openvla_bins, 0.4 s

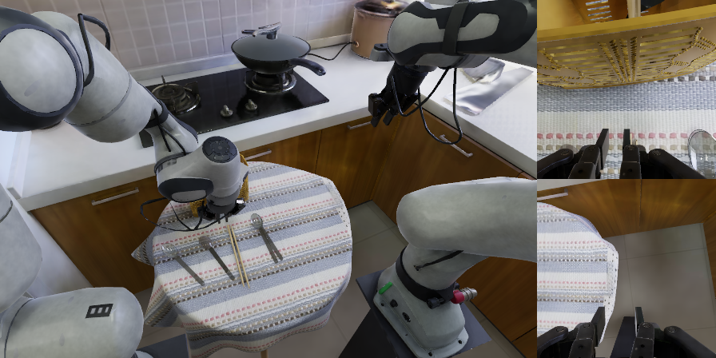R 301 -155 812, -12 59 80, 95 -18 27, 35. L -138 118 912, -10 50 86, 95 -20 23, 18. Camera 791, 0 -68 -73

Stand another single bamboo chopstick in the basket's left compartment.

128 128 128 128 128 128 101 128 128 129 127 127 129 53
